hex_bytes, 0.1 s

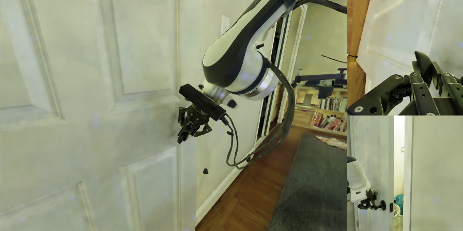R 30 230 470, -49 86 14, -69 -49 54, 21. Camera 343, -1 31 95, 100 3 0

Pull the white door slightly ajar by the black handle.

81D8297C47928E0874FFE
